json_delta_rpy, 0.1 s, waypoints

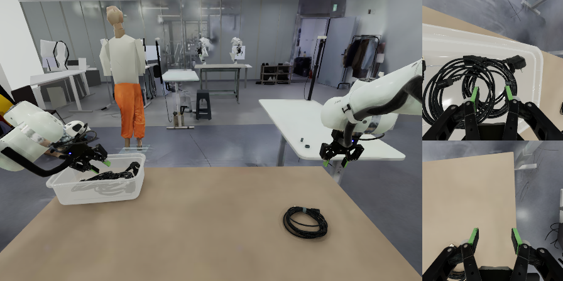R 634 -522 131, 20 -2 -98, -9 -100 0, 61. L 659 413 107, 35 -42 -84, 17 -85 49, 48. Camera -69 -30 578, 90 0 -43, 0 -100 0

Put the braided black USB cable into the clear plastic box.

{"right": {"position": {"x": -0.2, "y": 0.4, "z": 0.1}, "rotation": {"roll": 0.0, "pitch": -0.2, "yaw": 0.5}}, "left": {"position": {"x": -6.3, "y": 13.0, "z": 47.1}, "rotation": {"roll": -0.4, "pitch": 0.1, "yaw": -0.2}, "grip": 0.59}}
